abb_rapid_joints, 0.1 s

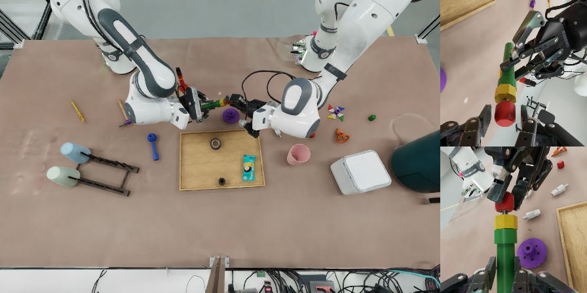R joints 15 22 23 -119 63 126 -98, 357 -28 155, -43 69 -58, 88 18 -43, 24. L joints 0 27 -35 -115 -55 115 24, 363 55 199, -57 -71 -42, -2 -50 87, 39. Camera 829 28 933, -34 -2 -94, 0 100 -2
T_ROB_R: MoveAbsJ [15.4,22.1,22.9,-119.4,62.6,125.7,-97.7], vmax, fine, tool0;
T_ROB_R: g_MoveTo 23.5;
T_ROB_L: MoveAbsJ [0.4,27.3,-35.1,-114.9,-55.1,114.7,24.4], vmax, fine, tool0;
T_ROB_L: g_MoveTo 38.6;

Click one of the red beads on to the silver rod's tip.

T_ROB_R: MoveAbsJ [15.5,21.8,22.9,-119.6,62.6,125.9,-97.8], vmax, fine, tool0;
T_ROB_R: g_MoveTo 0.5;
T_ROB_L: MoveAbsJ [2.3,25.8,-34.6,-114.5,-53.6,111.8,23.8], vmax, fine, tool0;
T_ROB_L: g_MoveTo 38.0;
